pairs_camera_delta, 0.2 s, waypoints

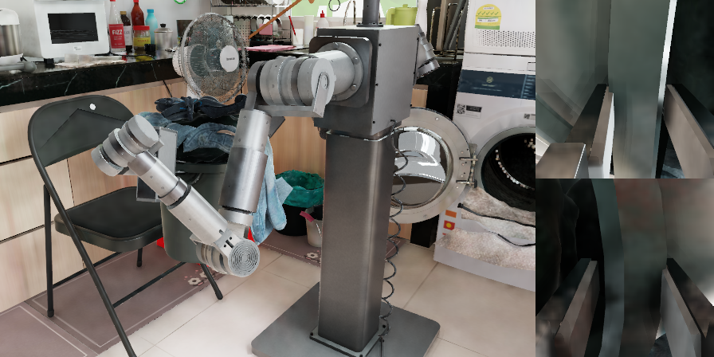R -80 -112 1345, -59 75 -29, 35 56 75, 24. L -202 -27 1089, 23 1 97, 6 -100 0, 21. Camera 1064, 0 -94 -34

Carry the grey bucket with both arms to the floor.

R: position x=-3 y=+11 z=-2 rotation rx=-0.2 ry=-0.8 rz=-0.6 grip=-6 | L: position x=-4 y=+11 z=-1 rotation rx=+0.3 ry=-0.1 rz=+0.1 grip=-6
